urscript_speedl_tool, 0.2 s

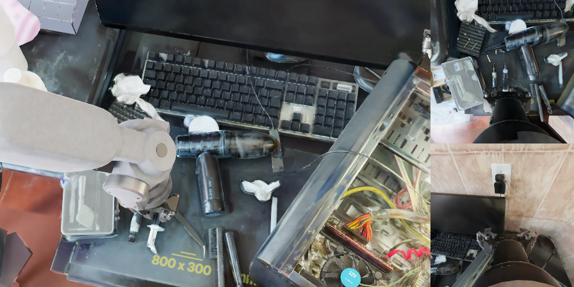R 375 685 490, 4 61 79, 100 -1 -5, 102. L -106 959 274, 0 100 0, 98 0 -21, 17. Camera 975, 0 91 40, 100 0 0

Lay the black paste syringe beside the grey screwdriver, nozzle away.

speedl(in_tool([0.000, 0.000, 0.000, 0.00, 0.00, 0.00]), a=5) # right
rq_move(0) # right
speedl(in_tool([0.002, 0.000, 0.002, 0.00, 0.00, 0.00]), a=5) # left
rq_move(255) # left
